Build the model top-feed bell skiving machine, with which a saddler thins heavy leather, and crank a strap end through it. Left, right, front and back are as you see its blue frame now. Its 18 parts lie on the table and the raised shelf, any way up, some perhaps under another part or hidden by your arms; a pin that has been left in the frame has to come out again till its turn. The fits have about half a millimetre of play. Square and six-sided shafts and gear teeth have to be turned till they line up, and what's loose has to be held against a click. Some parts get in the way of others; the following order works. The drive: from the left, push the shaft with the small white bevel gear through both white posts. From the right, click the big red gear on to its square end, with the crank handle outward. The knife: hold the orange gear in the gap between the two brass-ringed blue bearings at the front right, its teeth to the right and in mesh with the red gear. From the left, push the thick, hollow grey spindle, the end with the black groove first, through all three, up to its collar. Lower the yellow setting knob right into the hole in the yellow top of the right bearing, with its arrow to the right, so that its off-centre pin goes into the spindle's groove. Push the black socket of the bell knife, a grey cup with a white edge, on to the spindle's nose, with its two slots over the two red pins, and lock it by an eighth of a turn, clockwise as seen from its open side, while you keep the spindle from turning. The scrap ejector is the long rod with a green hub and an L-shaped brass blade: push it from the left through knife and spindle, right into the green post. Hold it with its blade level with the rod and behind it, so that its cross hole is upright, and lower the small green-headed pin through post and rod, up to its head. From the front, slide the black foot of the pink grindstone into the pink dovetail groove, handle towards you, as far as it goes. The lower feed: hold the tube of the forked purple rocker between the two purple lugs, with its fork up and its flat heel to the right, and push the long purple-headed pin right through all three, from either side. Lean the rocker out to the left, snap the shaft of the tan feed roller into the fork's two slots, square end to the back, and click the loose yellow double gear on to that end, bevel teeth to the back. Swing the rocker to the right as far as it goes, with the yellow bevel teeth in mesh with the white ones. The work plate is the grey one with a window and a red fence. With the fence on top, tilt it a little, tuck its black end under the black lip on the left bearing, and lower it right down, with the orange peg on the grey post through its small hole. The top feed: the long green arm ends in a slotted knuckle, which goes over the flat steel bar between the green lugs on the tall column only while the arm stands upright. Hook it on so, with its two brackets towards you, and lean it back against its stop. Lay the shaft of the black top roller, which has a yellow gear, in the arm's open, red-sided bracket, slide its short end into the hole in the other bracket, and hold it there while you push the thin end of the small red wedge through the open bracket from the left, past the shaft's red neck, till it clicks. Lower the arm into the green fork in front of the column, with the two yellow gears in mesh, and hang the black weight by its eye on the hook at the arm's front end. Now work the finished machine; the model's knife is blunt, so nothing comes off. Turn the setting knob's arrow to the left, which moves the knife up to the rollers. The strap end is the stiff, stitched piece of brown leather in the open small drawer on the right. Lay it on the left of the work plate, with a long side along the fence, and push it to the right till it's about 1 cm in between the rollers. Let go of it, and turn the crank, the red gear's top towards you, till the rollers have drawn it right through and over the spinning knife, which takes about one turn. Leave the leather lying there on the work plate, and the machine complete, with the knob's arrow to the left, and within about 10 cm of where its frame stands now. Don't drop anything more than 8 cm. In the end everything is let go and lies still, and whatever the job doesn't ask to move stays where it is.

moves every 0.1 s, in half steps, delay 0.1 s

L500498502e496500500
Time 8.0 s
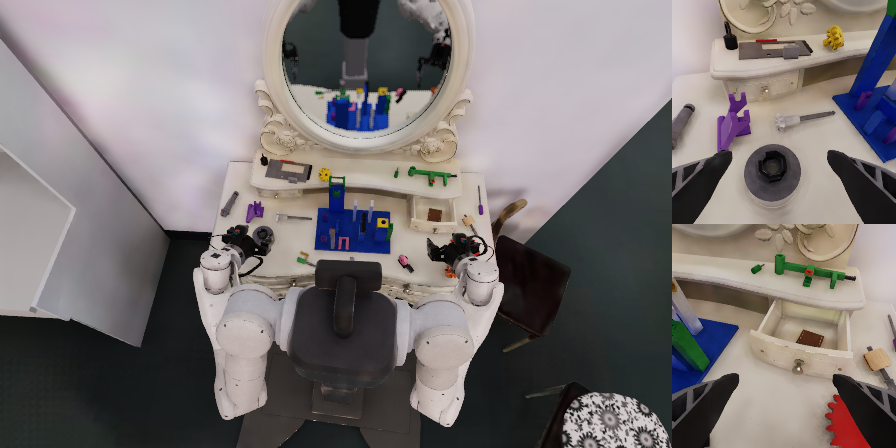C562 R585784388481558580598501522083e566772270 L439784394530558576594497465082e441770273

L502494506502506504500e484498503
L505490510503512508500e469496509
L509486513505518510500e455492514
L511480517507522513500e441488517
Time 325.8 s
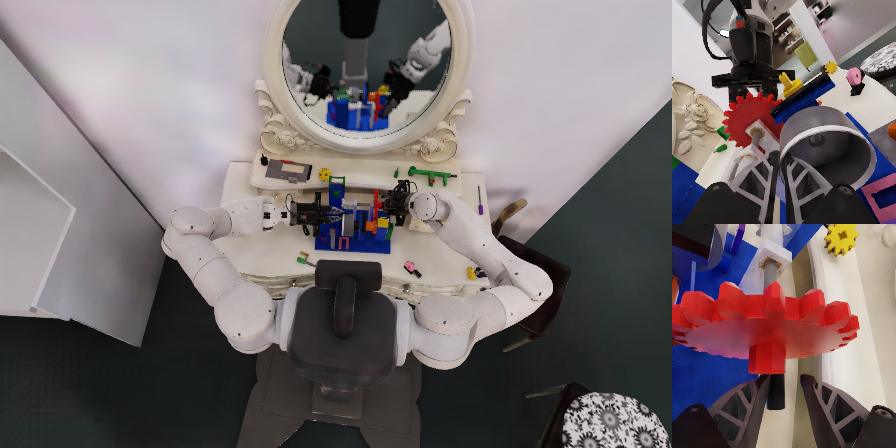C562 R544787424453573549504446584028e617731326 L510783410597521508494560420001e411716358

R539442459
R526460474
R507486491
R498502496
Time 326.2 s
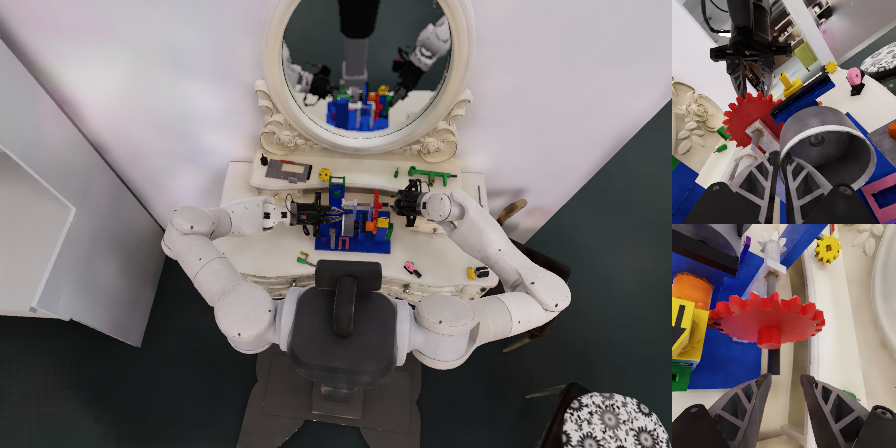C562 R549779419453573549504446584028e621726321 L510783410597521508494560420001e411717357

hold
hold
hold
hold
L498500500
hold
hold
L496500500
L496500500
L500500500
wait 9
L498500502
hold
hold
L496500502
L496500502e491512491
L496500500e491514489
L496500502
L500500500
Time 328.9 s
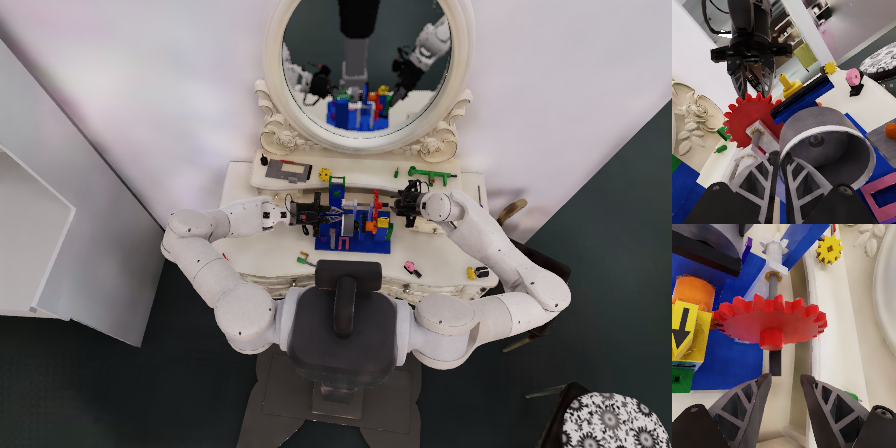C562 R549780419453573549504446584028e621726321 L510783410598521508494560420001e410718357

hold
hold
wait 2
R500456498496502496495
R498412496489504491495
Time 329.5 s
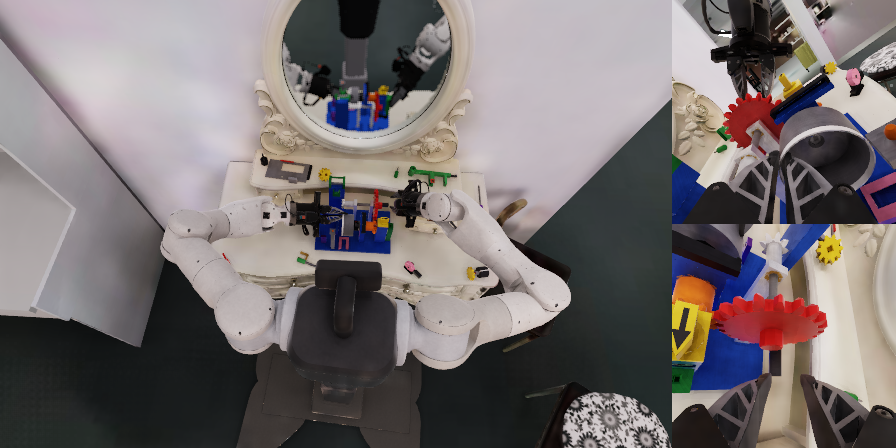C562 R549779418453574548504448585027e621725322 L510783410598521508494560420001e410718356

R494376504493502491500
R490376503493502491500
R489384493487504487500
R485390485485504483500
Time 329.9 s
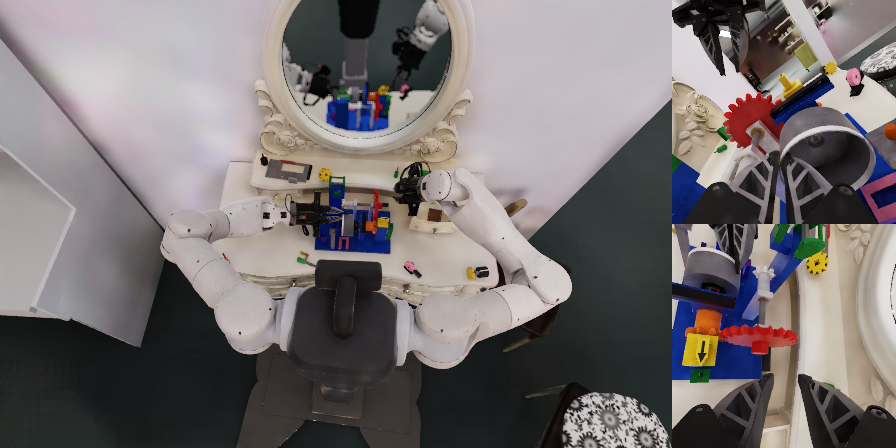C562 R548759415461583541503457590024e619720328 L510783410598521508494560420001e410718356

R485426485487504485500
R485460487489504487500
R487480483487504487500
R487480483489502489500e486450523
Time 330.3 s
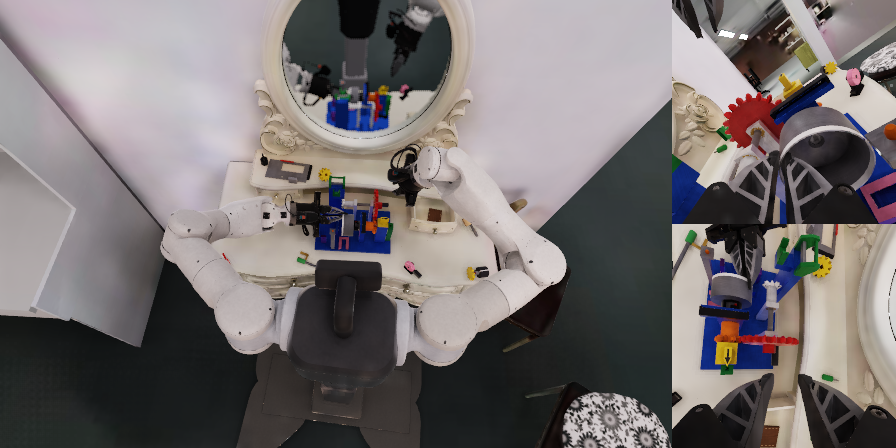C562 R546747411471590531502468595024e615713337 L510783410598521508494560420001e410718356

R486490481489502489500e488446519
R490498481487504485500
R486502477485504485500
R487500485489502489500
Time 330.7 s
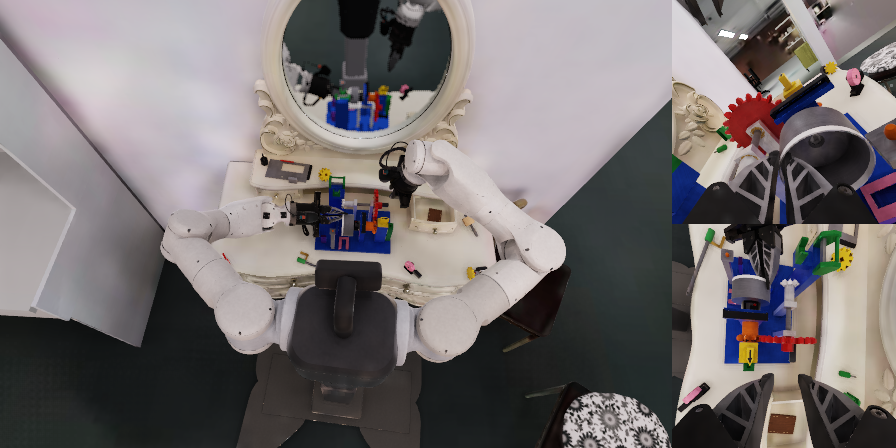C562 R543747405481596521502479598024e612703342 L510783410598521508494560420001e410718356

R489508489491502491500e485462513
R493518489489504489500e485458511
R497520488489504487500
R493520489489502489500
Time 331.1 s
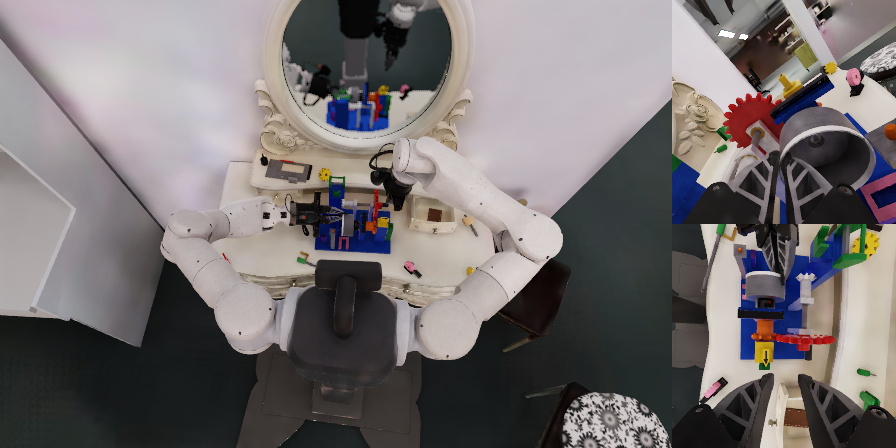C562 R541749403487598514503486599024e608698346 L510783410598521508494560420001e410718356

R493516493491502493500
R498516496496502494500e487474507
R500516500498502494500e490470503
R502516502498500494500
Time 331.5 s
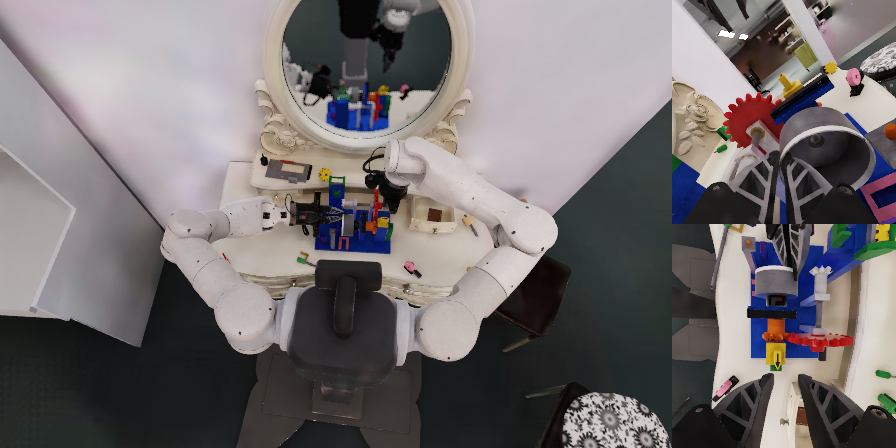C562 R540754401493599508504493600024e605695348 L510783410598521508494560420001e410718356

R500516500496500496500
R498514500496500496500
R498514500e488476505
R498512500498502496500e488470501
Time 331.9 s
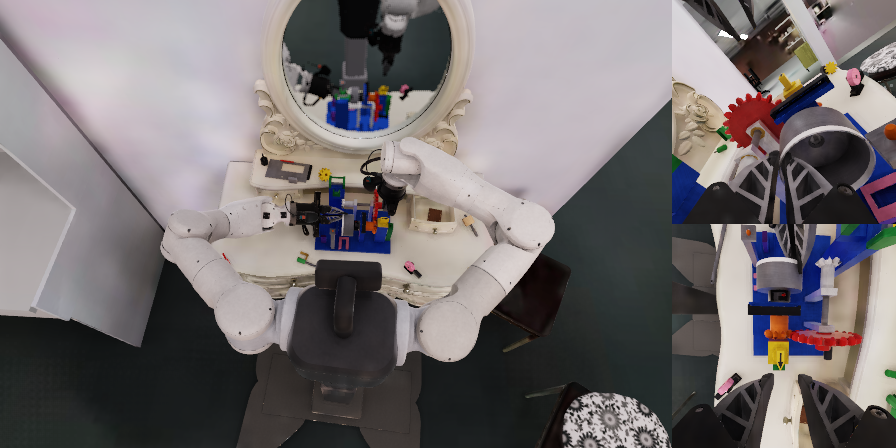C562 R539757400494600504504496600024e603693349 L510783410598521508494560420001e410718356

R504508504
R500508502
R500508502498500498500
R498508500e488474503
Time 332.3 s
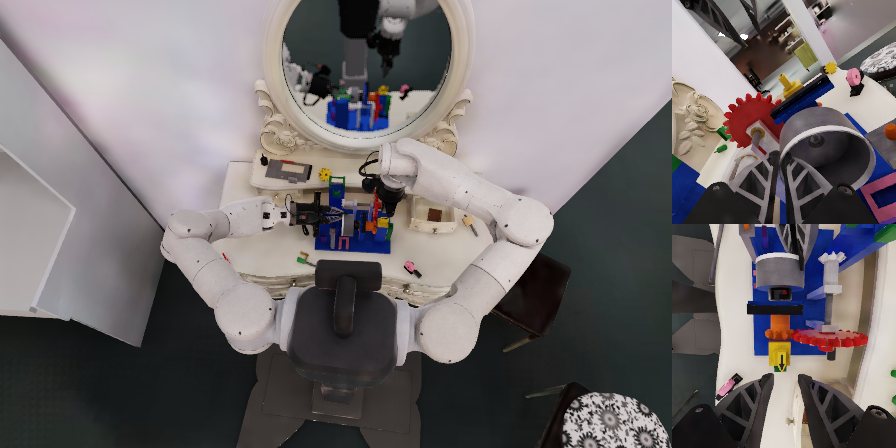C562 R540759400497600504505496600024e602690350 L510783410598521508494560420001e410718356

R498508500e486468501
R504506504500500496500
R500508502
R498508502498500496500
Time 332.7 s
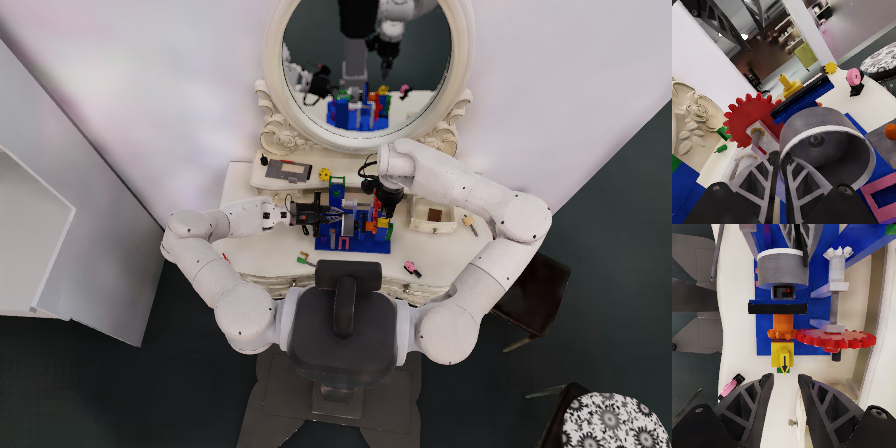C562 R540761400498600502505498600024e600686350 L510783410598521508494560420001e410718356

R498508500e486480503
R498508500e486476501
R502506504500500496500
R500504502
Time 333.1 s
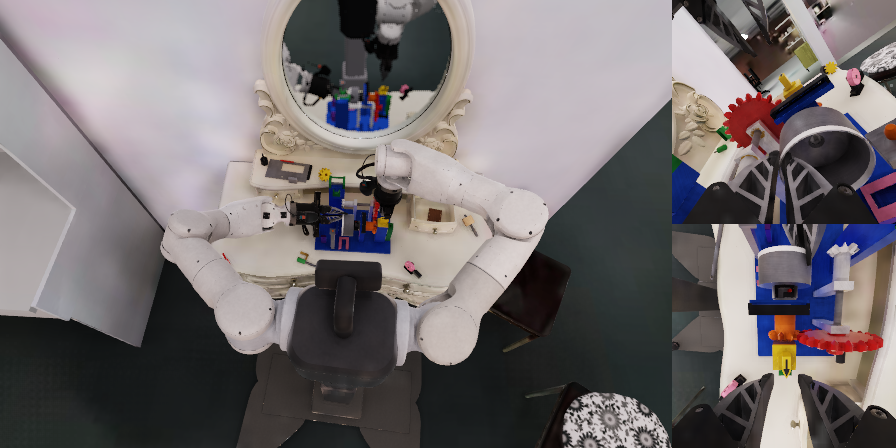C562 R540763399500600500506500600024e598684351 L510783410598521508494560420001e410718356

hold
hold
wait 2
R500510502
R500520502
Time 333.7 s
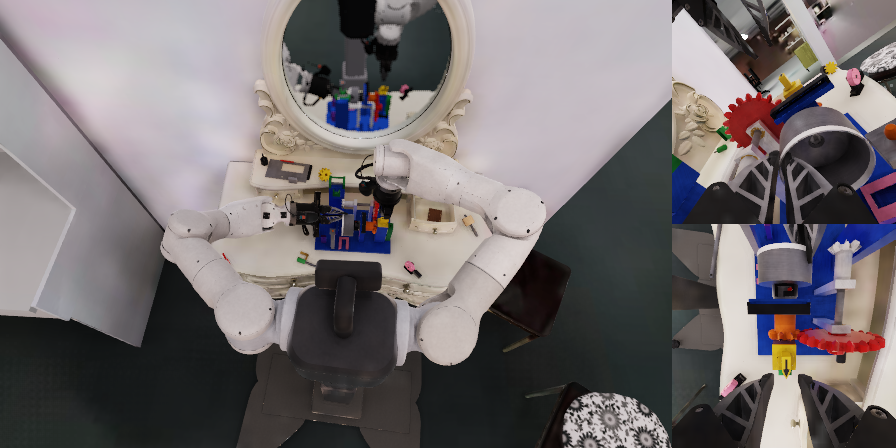C562 R540763400500600500506500600024e597684351 L510783410598521508494560420001e410718356

R500526500
R500524500
R498522500e492494503
R498520500500502500500e490490503
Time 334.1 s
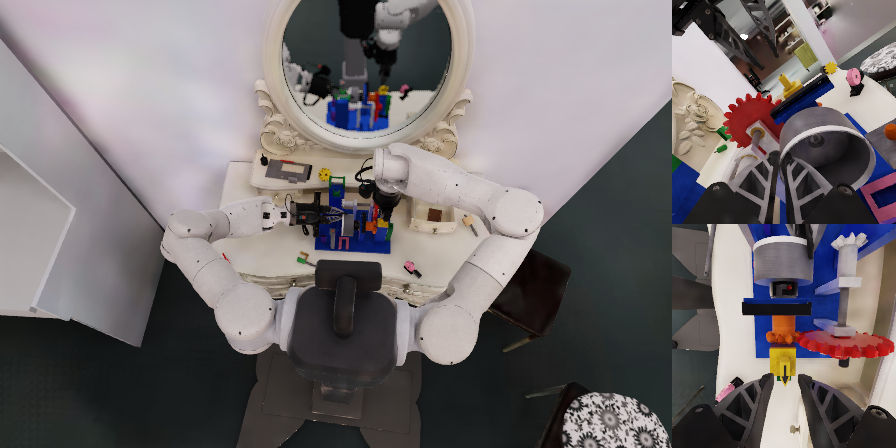C562 R539768400500600500506500600024e597685352 L510783410598521508494560420001e410718356

R502512502
R502512502
R500512500
R500514500e492490503
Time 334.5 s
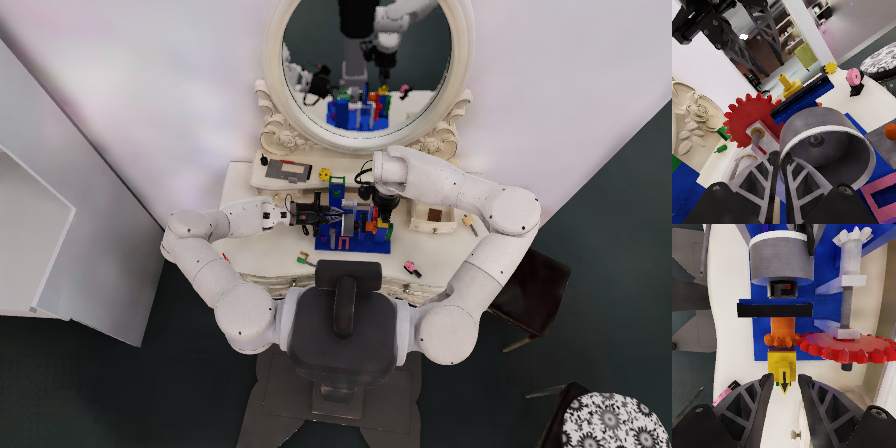C562 R539770400500600500506500600024e596684352 L510783410598521508494560420001e410718356

R500514500e490486501
R502510502
R502510502
R500510500
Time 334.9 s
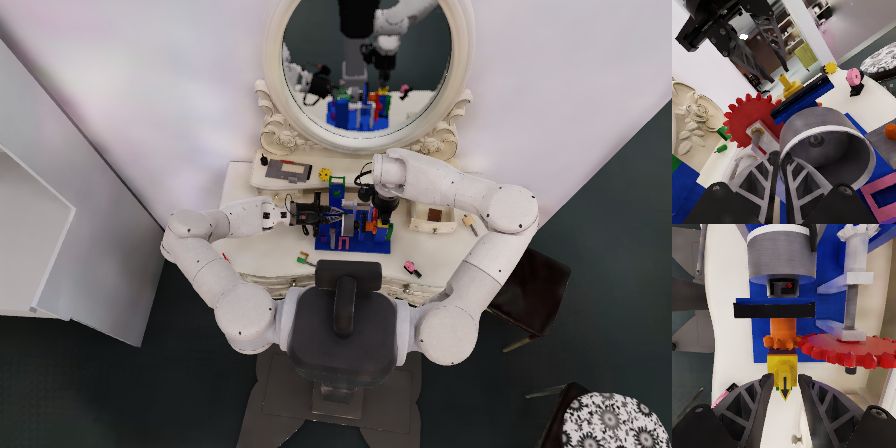C562 R539773400500600500507500600024e595683353 L510783410598521508494560420001e410718356

R500510500e490486501
R500508500e488482501
R502506502
R500508502
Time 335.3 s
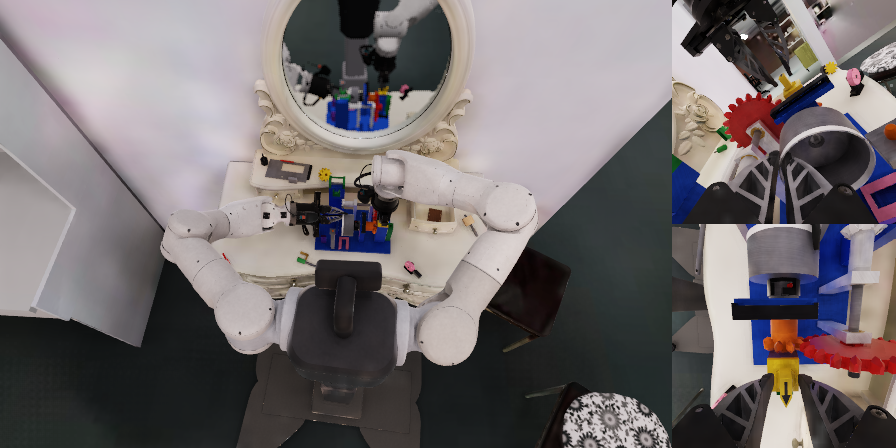C562 R539775400500600500507500600024e593682353 L510783410598521508494560420001e410718356

R500510500
R500512500e488488501
R500512500e486484501
R502508502
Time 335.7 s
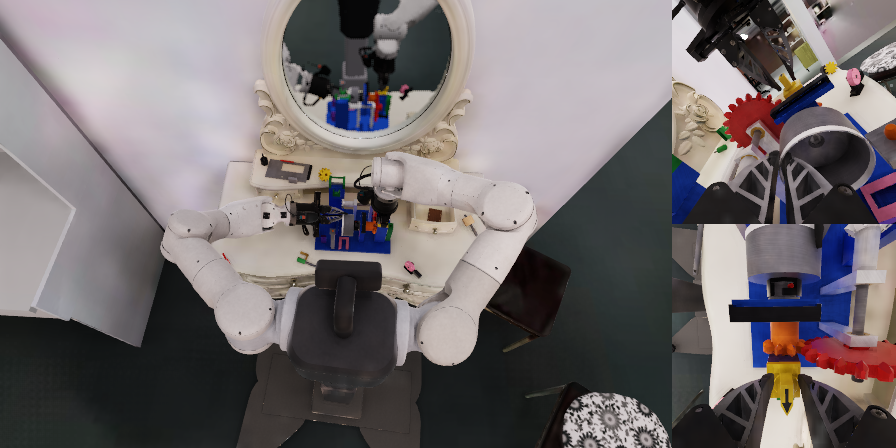C562 R539777400500600500507500600024e592681354 L510783410598521508494560420001e410718356

R502504502
hold
R500502500500500500494
R500500500500500500494
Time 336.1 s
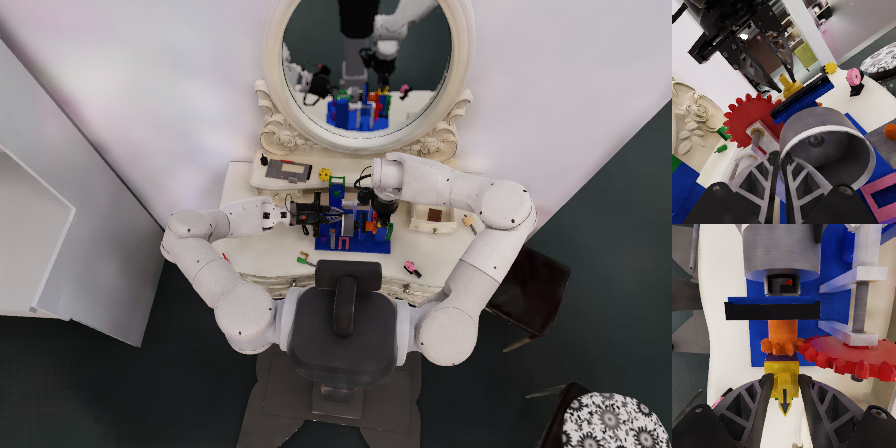C562 R539777400500600500507500600022e592680354 L510783410598521508494560420001e410718356

R500500500500500500489
R500500500500500500490
R500502500500500500492
R498502500500500500495
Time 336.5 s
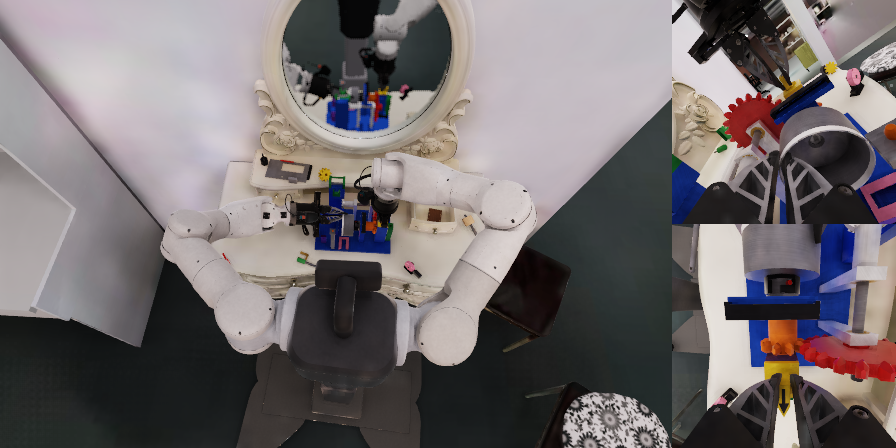C562 R539777400500600500507500600010e592680354 L510783410598521508494560420001e410718356

R498500498500500500495
R500500498500500500495
R500500498498500500504
hold
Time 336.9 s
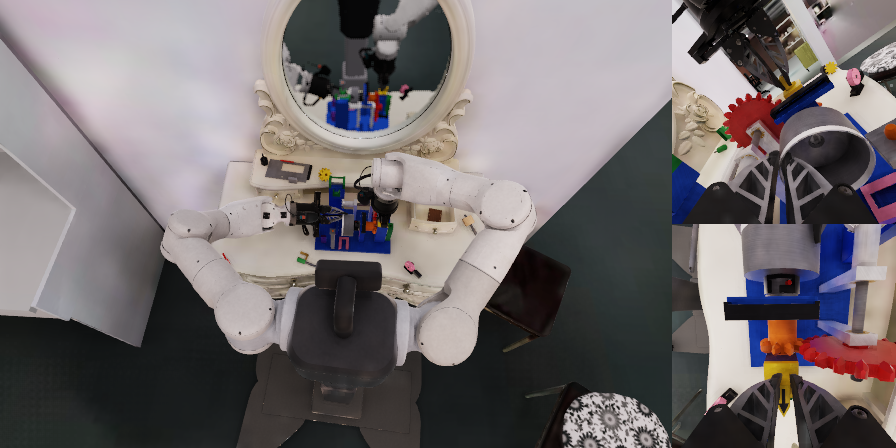C562 R539777400500600500507500600009e591680354 L510783410598521508494560420001e410718356

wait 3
R500502498
R500504498
R500504500
R500506500
R500506498e488482499
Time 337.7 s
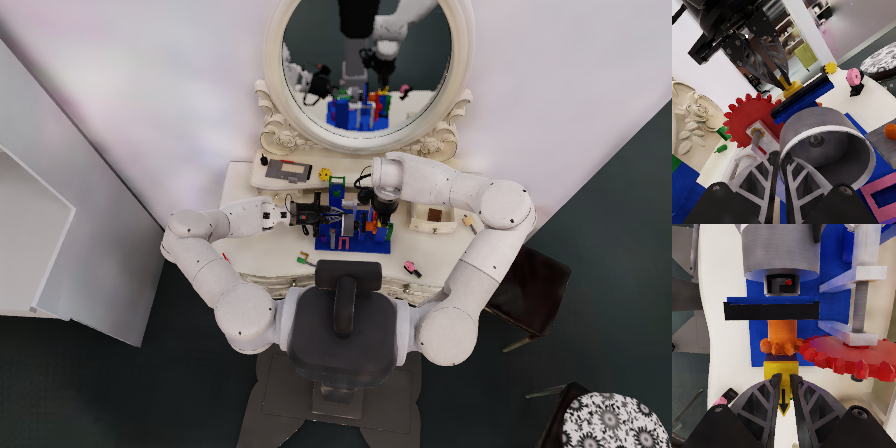C562 R539777400500600499507501600010e591679354 L510783410598521508494560420001e410718356

R500500500
R500500500
hold
hold
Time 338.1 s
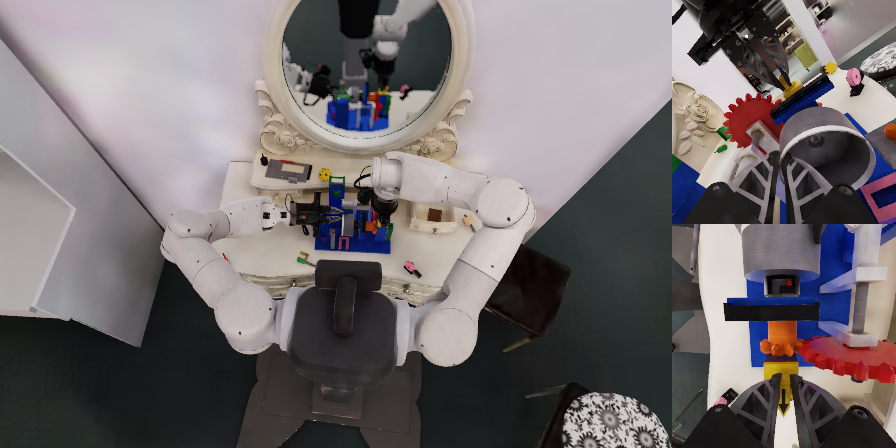C562 R539777400500600499507501600010e589678354 L510783410597521508494560420001e410718356

hold
hold
L502500500
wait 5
R500504500
R500504500
R500506500
R500500500
hold
R500498500
hold
R500500500500500500514
R500500500500500500513
R500498500500500500509
hold
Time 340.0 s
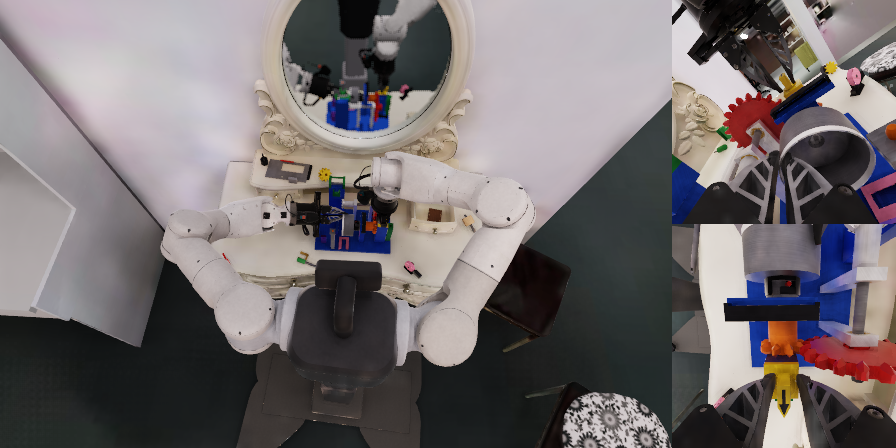C562 R539777400500600499507501600021e589677354 L510783410597521508494560420001e410718356

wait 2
R500482502
R500464502
R500440504
R500424504
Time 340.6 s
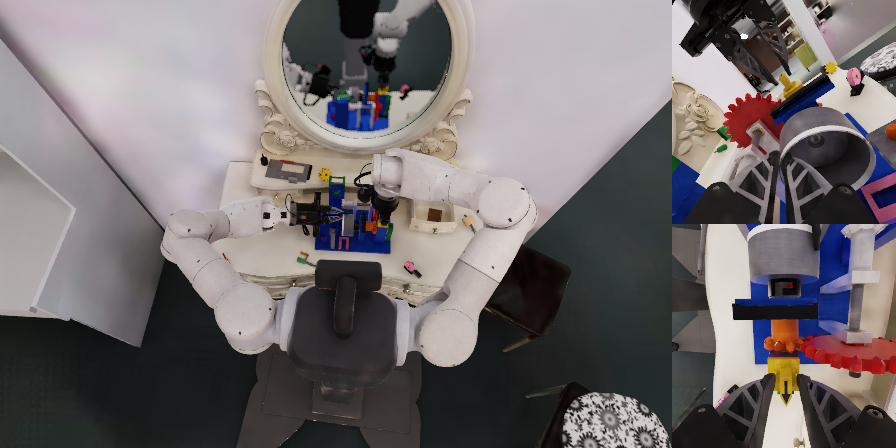C562 R539771400500600498507502600021e589674352 L510783410597521508494560420001e410718356

R500448506e490462481
R501480508e491480491
R504500504
hold
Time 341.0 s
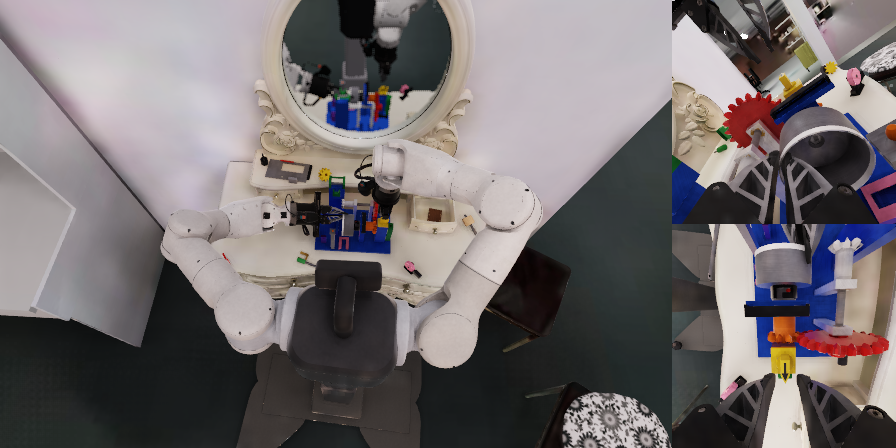C562 R539765400500600499507501600021e588670350 L510783410597521508494560420001e410718356

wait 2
L500500500500500500514
L500500500500500500514
L500500500500500500510
hold
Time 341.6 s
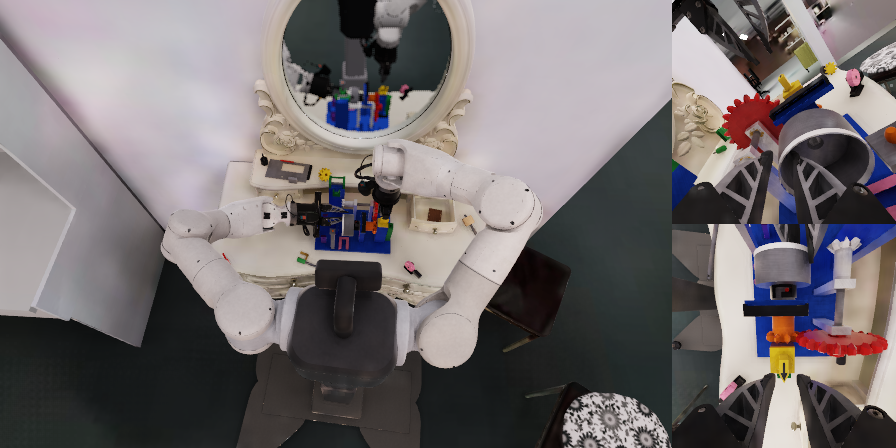C562 R539765400500600499507501600021e588670350 L510783409598521508494560420014e409718356

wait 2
L480496500
L462492499
L468494501
L476494500
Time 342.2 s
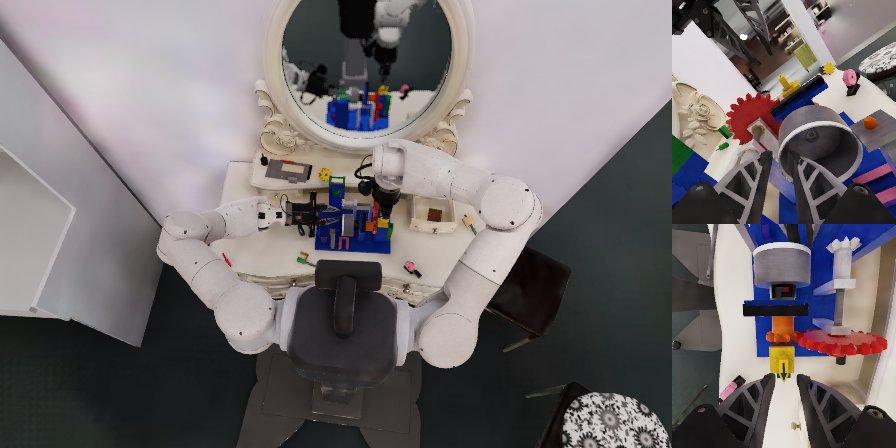C562 R539765400500600499507501600021e588670350 L505782409597521508494560420014e407717354

L476492498
L472494502
L480494500e485508483
L482496499e484512481
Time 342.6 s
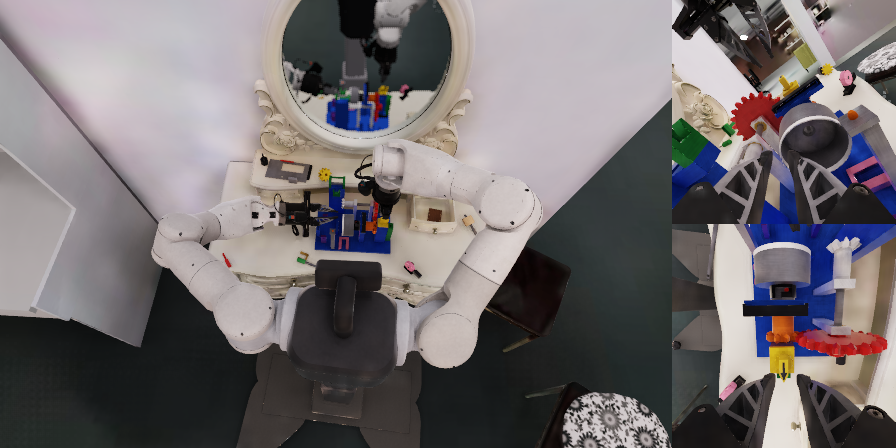C562 R539765400500600499507501600021e588670350 L501781409598521508494560420014e405716353

L486498501
L488498499
L488496501
L488496501
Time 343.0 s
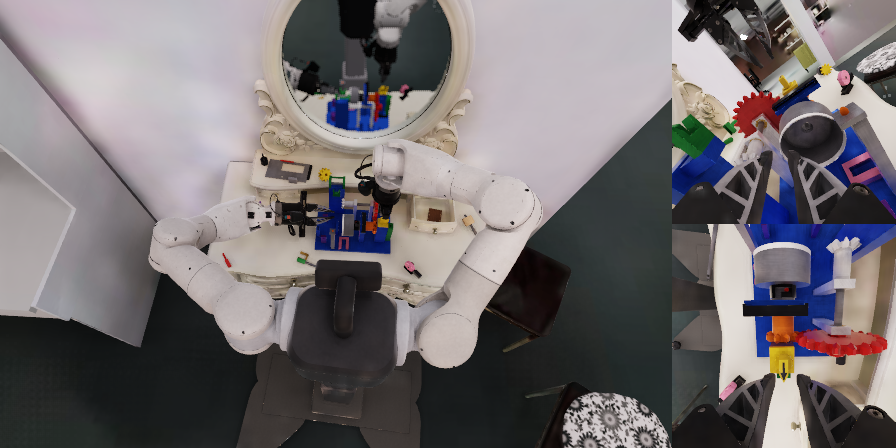C562 R539765400500600499507501600021e588670350 L498780408598521508494560420014e403718350

L490496501
L490498501e493510489
L496498502e493512491
hold
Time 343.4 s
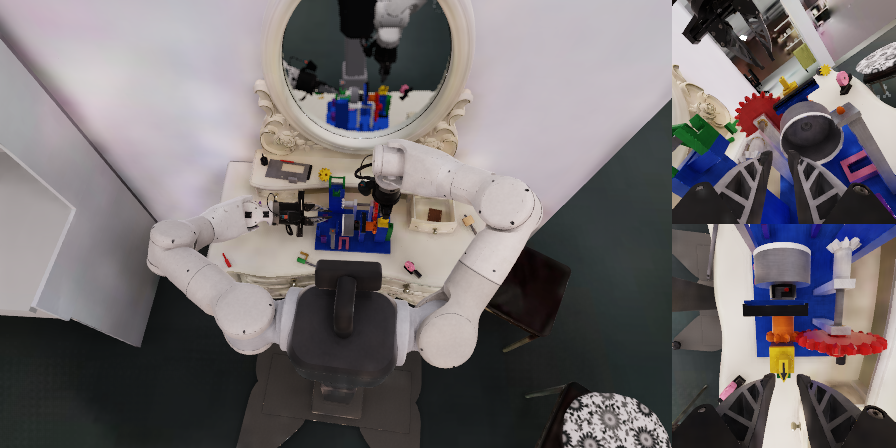C562 R539765400500600499507501600021e588670350 L497780408598521508494560420014e402718349

hold
hold
hold
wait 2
L475478484491502507520
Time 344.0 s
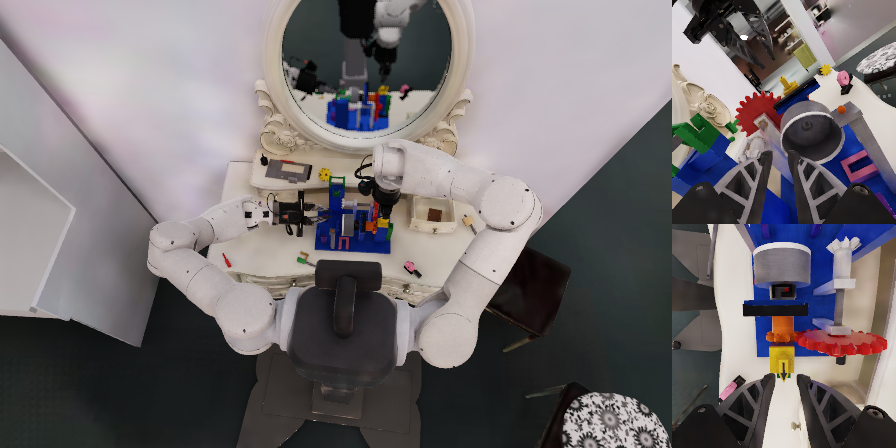C562 R539765400500600499507501600021e588670350 L497780408598521508494560420014e400717347

L449456466481506514520
L441438463481506514512
L446440458481508514500
L470464474489504507500
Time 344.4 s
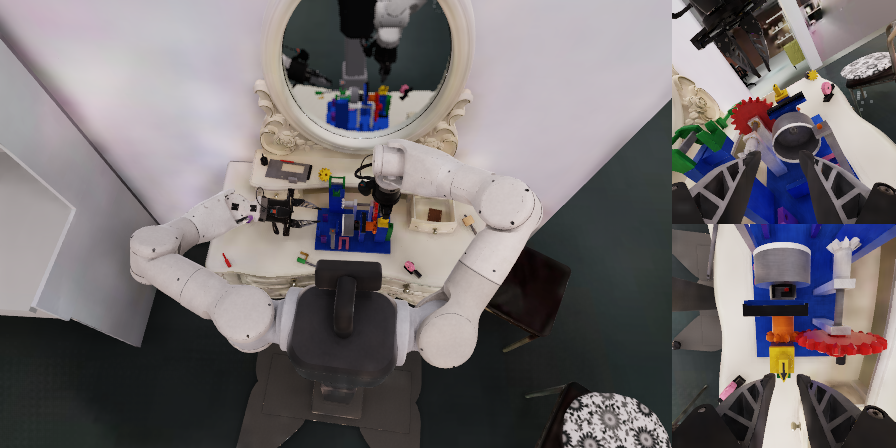C562 R539765400500600499507501600021e588670350 L485771401595532500485546413034e395711340

L495486492
L504500496
hold
hold
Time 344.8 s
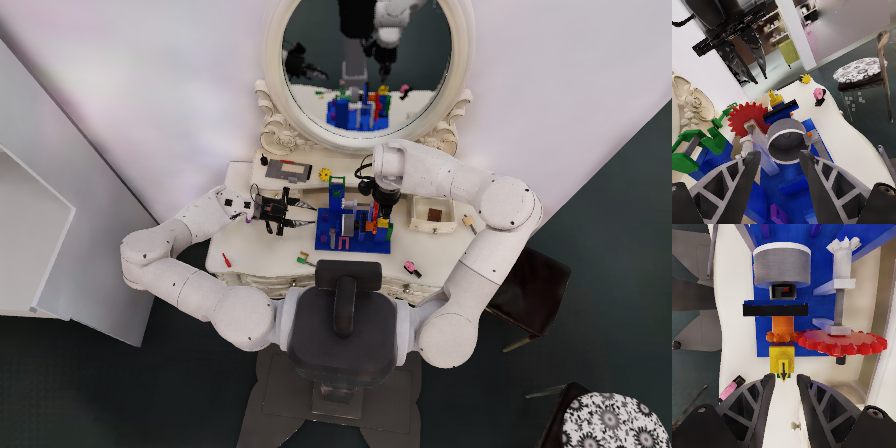C562 R539765400500600499507501600021e588670350 L484769400595532499484545412034e394709339

L495520492492502505500e505500510
L478572474473508516500e516498529
L450624452452514530500e535494553
L419640440441516541500e545490564
L399618442443514545500e549488564
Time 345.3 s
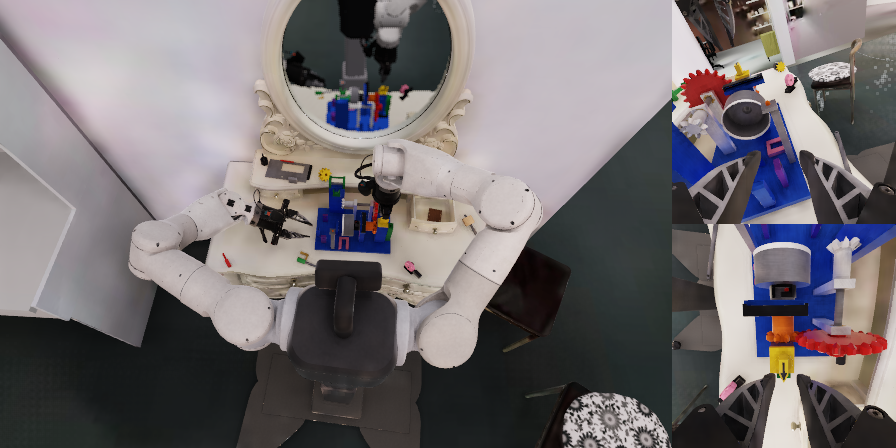C562 R539765400500600499507501600021e588670350 L476790390587545478470512405034e399708346

L400578458457512538500e546488552
L428540478474508524500e531492534
L468514497491504511500e513496513
L492502503
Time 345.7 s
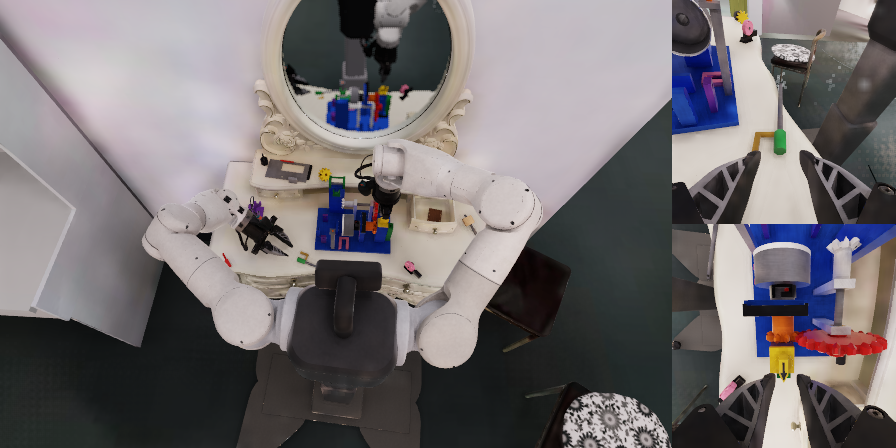C562 R539765400500600499507501600021e588670350 L462801384575554463464486408034e406707354

hold
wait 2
L515514493500498498494
L527526488502496496494
L531528481
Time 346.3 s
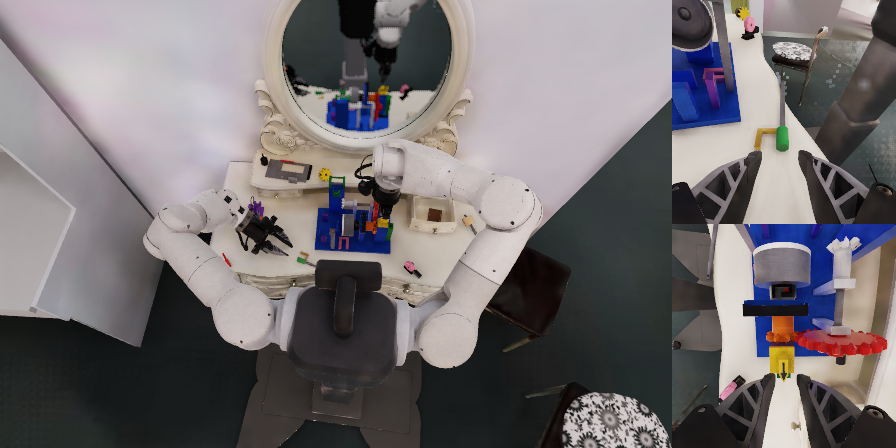C562 R539765400500600499507501600021e588670350 L464803383577553464466487407029e406708354

L517516489500498498500
L515512491
L515512491
L517512489
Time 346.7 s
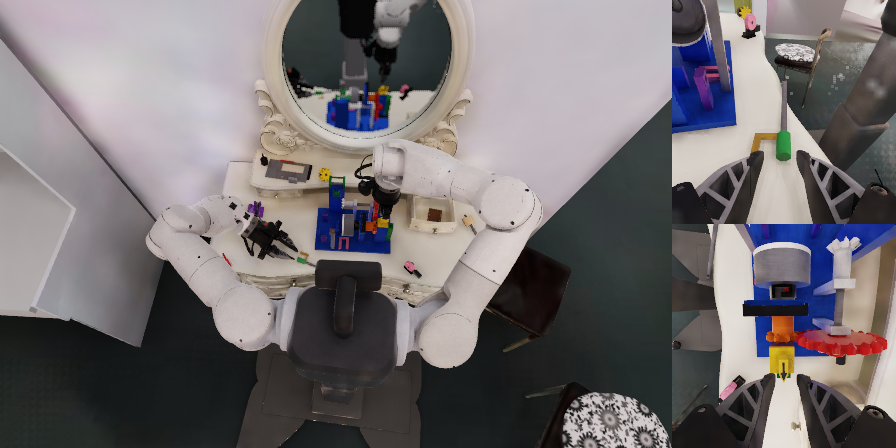C562 R539765400500600499507501600021e588670350 L468806382577553465466488407029e407709355

L511508493
L509508493
L507508493e496510496
L509508491e496512496
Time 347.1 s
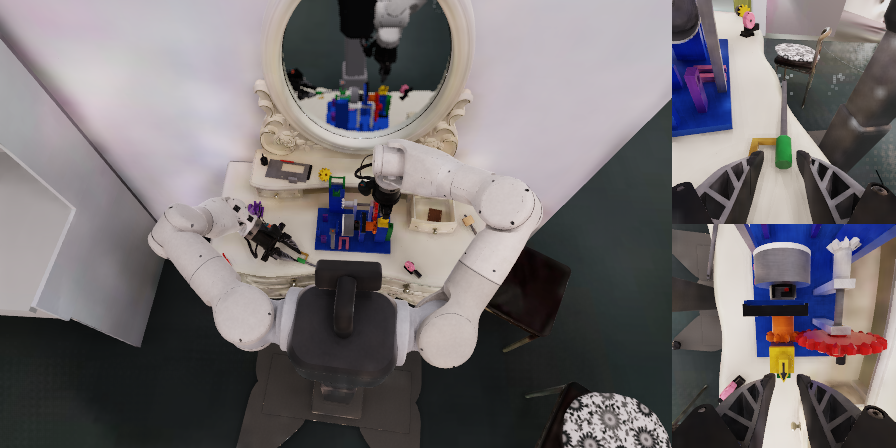C562 R539765400500600499507501600021e588670350 L470807381577553465466487407029e408710356

L510506495
L510506495
L510506495
L506502496
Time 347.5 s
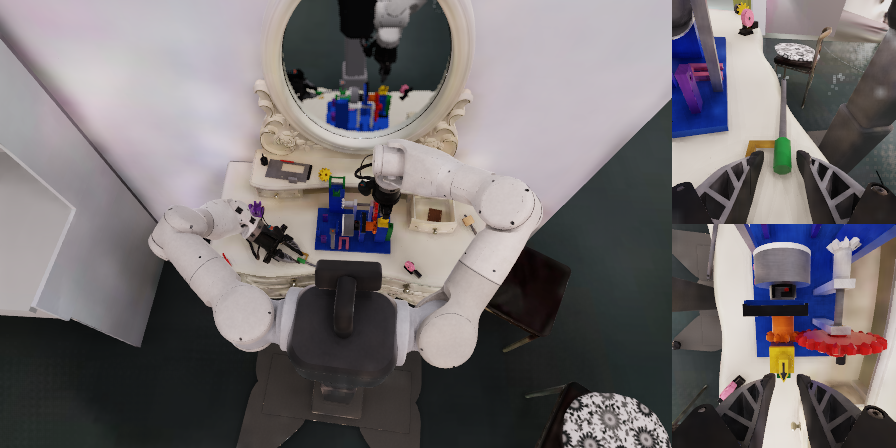C562 R539765400500600499507501600021e588670350 L471809380577553465466487407029e407711355

L504500496
L502500498500500498471
L500500500500498498471
L500500500500498498485
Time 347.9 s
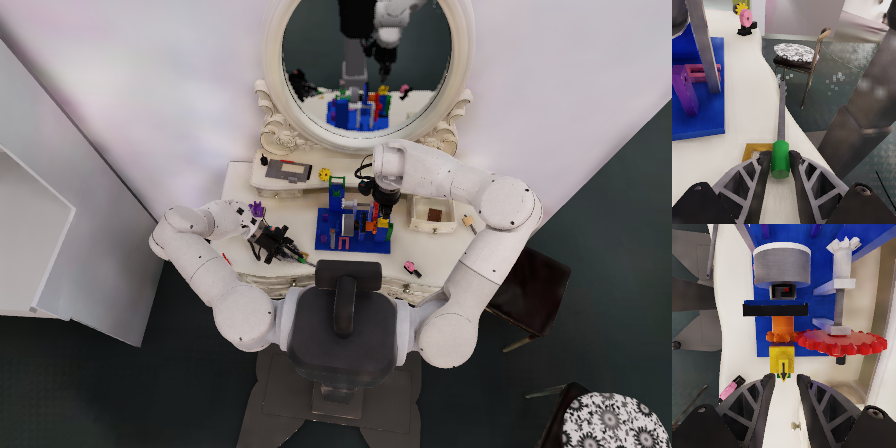C562 R539765400500600499507501600021e588670350 L472809380578552465466487407015e407711355

L500500500500500500487
L500500500500500500487
L500500500500500500487
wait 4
R500494504502494498512 L500488500
R502490506504488496512 L500476500
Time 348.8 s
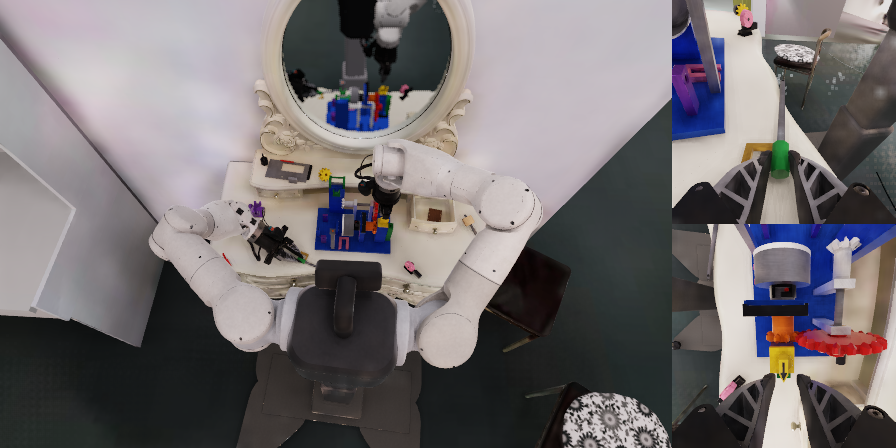C562 R539764401501600500506500600026e588669350 L472808380578552465466487407014e407710355

R503488508503484494507 L500470500
R502490506503484494500 L500470498
R500490506503486494500 L500472498
R500492506504486496500 L498472502502500502490
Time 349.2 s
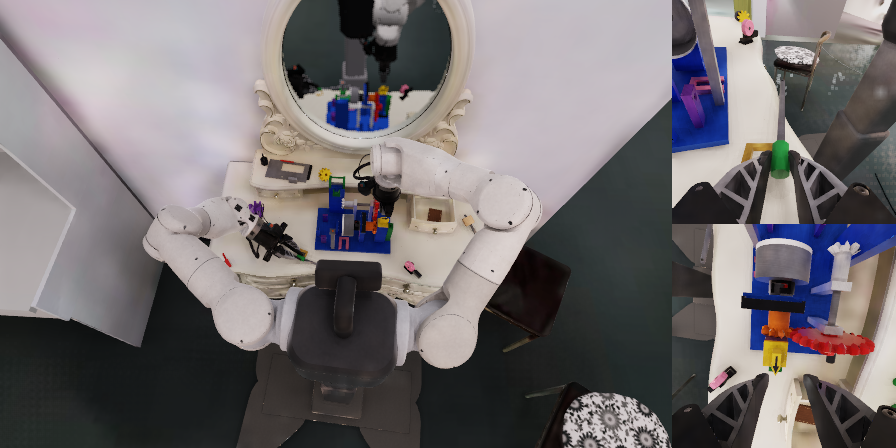C562 R540762402504600503495498600033e586667349 L472802380578552465467487407014e405707353

R503492508504486496500 L494474502504500506490
R505492510501486494500e482484497 L492472505504500506490
R503492510503486494500e480484498 L492472505504500506490
R503490512503486494500 L492472505506500505490
